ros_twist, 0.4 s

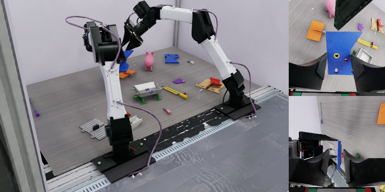R 489 -22 202, 30 74 -60, 2 -63 -77, 34. L 449 34 166, 22 -88 -42, -88 -37 30, 60. Camera -726 720 745, 71 -50 -50, -58 -82 0

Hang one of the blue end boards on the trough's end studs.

right_twist: {linear: {x: -0.001, y: 0.015, z: -0.018}, angular: {x: 0.00, y: 0.02, z: 0.01}}
right_gripper: {position: 0.034}
left_twist: {linear: {x: 0.000, y: 0.000, z: 0.000}, angular: {x: 0.00, y: 0.00, z: 0.00}}
left_gripper: {position: 0.019}
